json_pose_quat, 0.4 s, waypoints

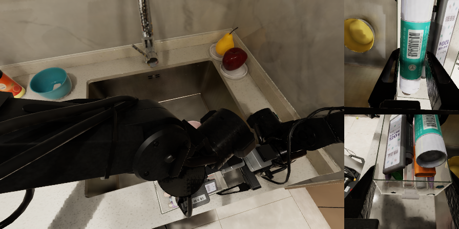R 286 -72 28, -29 89 -35, 95 31 0, 70. L 281 -2 56, 10 -14 -99, -95 -31 -5, 27. Camera 228 33 429, 50 0 -87, 0 -100 0
{"right": {"position": [0.286, -0.072, 0.028], "rotation": [0.463, -0.481, -0.664, -0.336], "gripper": 0.070}, "left": {"position": [0.281, -0.002, 0.056], "rotation": [0.025, 0.806, -0.585, 0.081], "gripper": 0.027}}

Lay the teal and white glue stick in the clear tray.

{"right": {"gripper": 0.063}, "left": {"position": [0.280, -0.003, 0.055], "rotation": [0.022, 0.807, -0.586, 0.078], "gripper": 0.042}}
